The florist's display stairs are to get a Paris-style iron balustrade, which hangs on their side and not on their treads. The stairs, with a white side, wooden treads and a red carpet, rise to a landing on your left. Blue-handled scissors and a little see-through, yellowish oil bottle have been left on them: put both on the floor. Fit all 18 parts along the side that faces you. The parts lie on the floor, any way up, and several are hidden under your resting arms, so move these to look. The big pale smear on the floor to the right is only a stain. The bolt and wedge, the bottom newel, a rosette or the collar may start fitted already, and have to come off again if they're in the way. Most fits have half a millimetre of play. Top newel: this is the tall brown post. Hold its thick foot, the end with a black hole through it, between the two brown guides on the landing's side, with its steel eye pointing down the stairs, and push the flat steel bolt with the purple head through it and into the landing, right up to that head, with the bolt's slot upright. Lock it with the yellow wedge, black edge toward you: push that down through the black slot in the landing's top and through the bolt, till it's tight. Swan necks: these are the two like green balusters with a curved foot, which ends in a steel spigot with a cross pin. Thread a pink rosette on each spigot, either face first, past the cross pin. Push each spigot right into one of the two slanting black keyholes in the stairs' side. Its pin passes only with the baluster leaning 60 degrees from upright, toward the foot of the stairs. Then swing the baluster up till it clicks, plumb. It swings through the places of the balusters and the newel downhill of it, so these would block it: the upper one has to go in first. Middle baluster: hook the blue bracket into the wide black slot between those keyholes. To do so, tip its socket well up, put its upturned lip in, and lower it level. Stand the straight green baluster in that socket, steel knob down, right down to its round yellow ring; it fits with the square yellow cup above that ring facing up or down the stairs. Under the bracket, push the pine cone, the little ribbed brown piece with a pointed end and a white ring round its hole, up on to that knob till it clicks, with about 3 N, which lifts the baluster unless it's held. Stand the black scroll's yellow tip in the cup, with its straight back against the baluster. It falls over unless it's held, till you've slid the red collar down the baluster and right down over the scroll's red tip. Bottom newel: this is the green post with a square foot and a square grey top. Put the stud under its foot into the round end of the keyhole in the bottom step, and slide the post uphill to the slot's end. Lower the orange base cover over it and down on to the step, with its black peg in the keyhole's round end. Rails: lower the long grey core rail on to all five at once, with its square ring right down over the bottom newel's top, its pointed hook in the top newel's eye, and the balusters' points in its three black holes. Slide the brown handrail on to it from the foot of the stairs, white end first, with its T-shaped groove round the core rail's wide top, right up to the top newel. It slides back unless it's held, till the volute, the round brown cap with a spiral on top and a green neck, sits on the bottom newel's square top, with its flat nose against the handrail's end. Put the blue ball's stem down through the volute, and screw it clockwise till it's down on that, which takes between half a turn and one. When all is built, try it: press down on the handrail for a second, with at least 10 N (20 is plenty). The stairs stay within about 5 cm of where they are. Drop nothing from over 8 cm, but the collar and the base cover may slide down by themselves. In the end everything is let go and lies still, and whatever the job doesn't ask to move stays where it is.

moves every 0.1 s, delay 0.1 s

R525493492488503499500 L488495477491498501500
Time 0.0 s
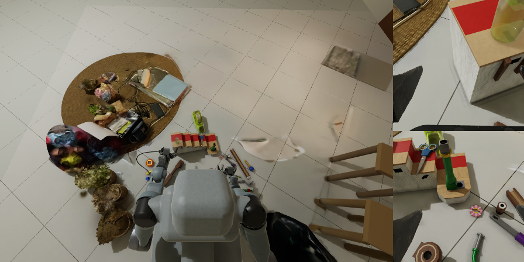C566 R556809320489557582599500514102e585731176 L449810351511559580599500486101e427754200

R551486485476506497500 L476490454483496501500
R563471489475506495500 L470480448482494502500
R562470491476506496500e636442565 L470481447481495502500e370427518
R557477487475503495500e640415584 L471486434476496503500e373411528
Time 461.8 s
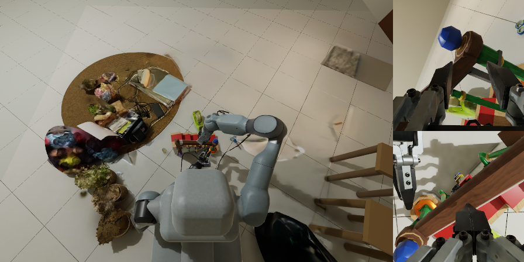C566 R511788352478597495414484549000e584654321 L530800345557517580532585459038e425762223

R500506498e505509502
R501505497e506510501
R501506494
R502508493498500499500
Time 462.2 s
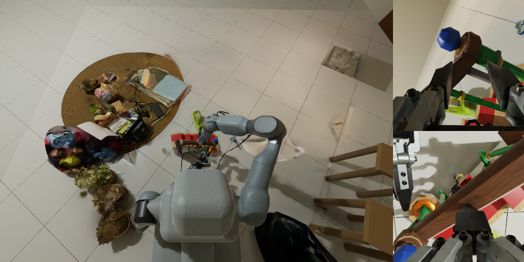C566 R510789353478597496414483549000e585656321 L530800345557517580532585459038e425762223

R502509492
R502509492
R502509493
R502509493
R502509492
R502509492
R502509493
R502509493
R502509492
R502509492
R502509492
R502509492
R502509492
R502509492
R502509492
R502509492
R502509492
R502509492
R502509492
R502509492
R502509492
R502509492
R502509492
R502509492
R501503496
R501498500499500500500
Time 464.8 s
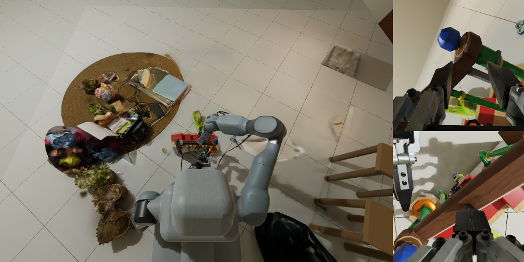C566 R510789352479598495414484549000e585655321 L530800345557517580532585459038e425762223

R504483502
R507468503
R503475504
R500491501
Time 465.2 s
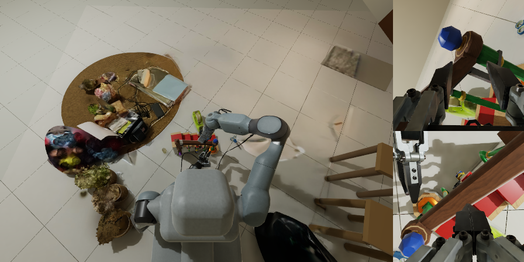C566 R512781354478598495414484549000e587652319 L530800345557517580532585459038e425762223

R500500497
hold
hold
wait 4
R527490497500500500540 L478499487500501500540
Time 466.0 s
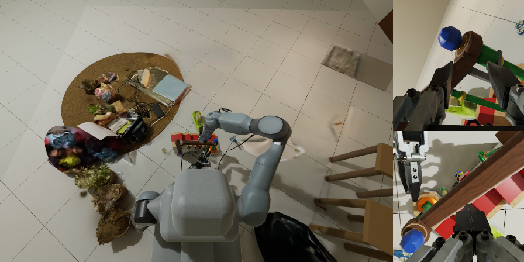C566 R512781353478597495414484549000e591650316 L530800345557517580532585459038e421760221

R554481495500500500540 L457499473500502500540
R569477497501501500540 L446501468500502500529
R565477493500501500532 L449497468500502500511
R565477493500501499519 L448498468500502500500
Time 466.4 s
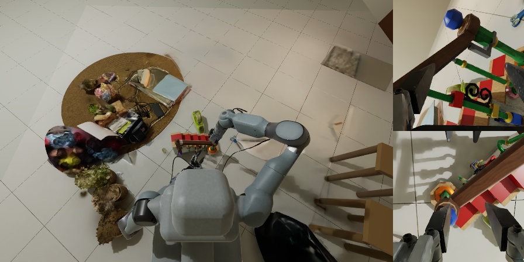C566 R533774351478597494415483549045e603646307 L513800335559517579531585458078e409753216

R565477495501500499509 L449497468500503500500
R557480496 L448500468
R548483496 L448499468500502500500
R526491498 L456501471499503500500
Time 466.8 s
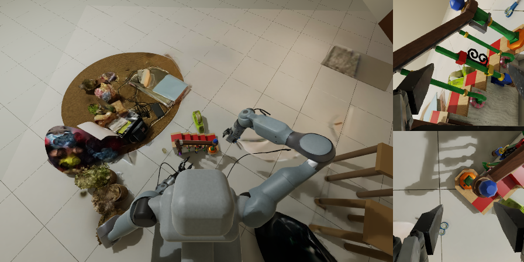C566 R560764348478598495414484549059e619644291 L489798320562516577530585458079e391735211

R508497501 L462502477
L480501488
L494502495
hold
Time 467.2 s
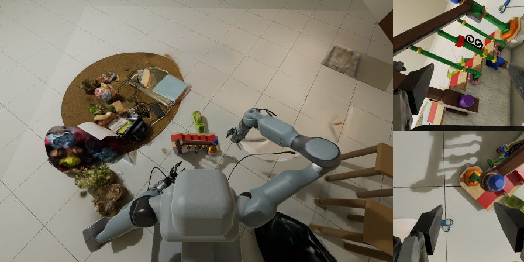C566 R562764347478598495415484549059e622644288 L479799315563517575529585456080e384726210

hold
hold
hold
hold
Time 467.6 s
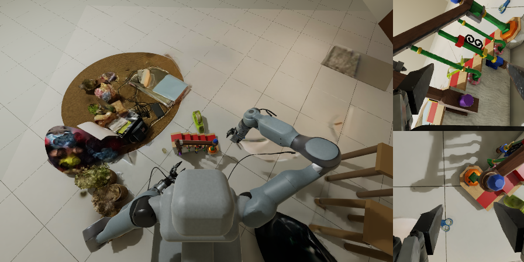C566 R562764348479598495415484549059e622644288 L479799315563517575529585456080e384726210

hold
hold
hold
hold
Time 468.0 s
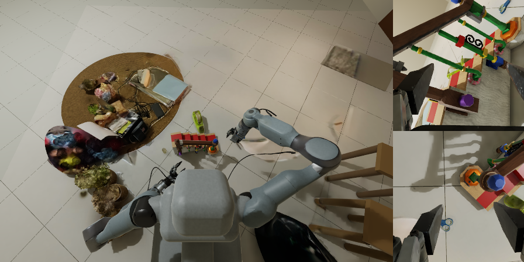C566 R562764348479598495415484549059e622644288 L479799315563517575529585456080e384725210

hold
hold
hold
hold
